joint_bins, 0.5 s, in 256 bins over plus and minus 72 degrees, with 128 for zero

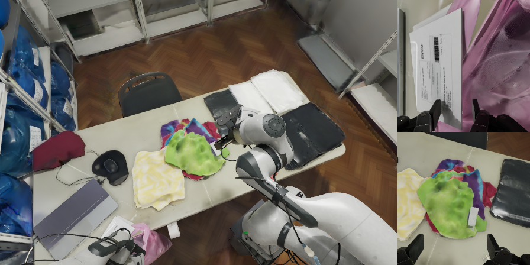R joints -1 -64 -8 -164 -7 127 -5, 348 -370 393, 46 -1 -89, 1 -100 2, 89. L joints 4 11 -15 -165 146 146 -82, 335 289 14, 55 17 -81, -78 -24 -58, 48. Camera 65 -8 1217, 39 -31 -87, -62 -79 0

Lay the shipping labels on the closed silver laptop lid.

128 128 128 128 128 128 128 255 129 131 129 131 130 127 129 139
